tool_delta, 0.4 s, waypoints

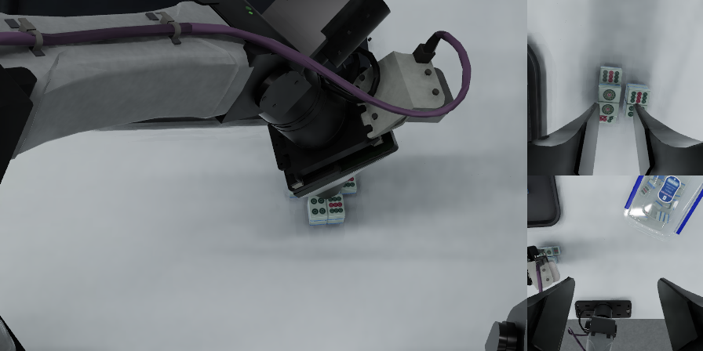R 274 404 386, 0 87 49, 100 0 -1, 87. L 69 671 327, 50 86 5, 20 -5 -98, 34. Camera 717, 1 90 43, 100 -1 0

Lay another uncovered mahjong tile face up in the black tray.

R500500500 L515494501507509501501
